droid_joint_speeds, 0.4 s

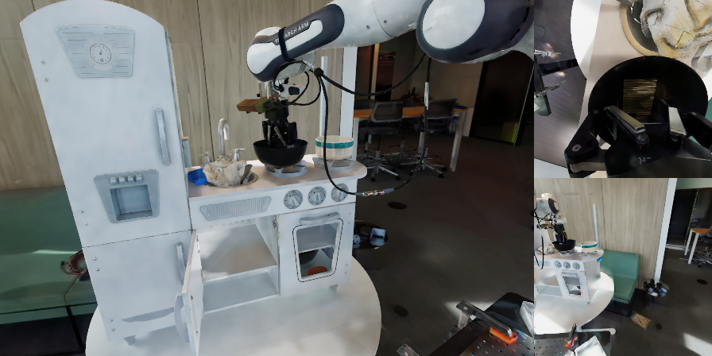R joints 15 32 -7 -71 -2 101 94, 703 106 324, -2 -9 -100, 100 9 -3, 76. Camera -4 536 518, 84 -45 -31, -48 -88 -3

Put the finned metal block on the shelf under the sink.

[0.00, 0.01, 0.00, -0.06, 0.00, 0.07, 0.00, 0.15]
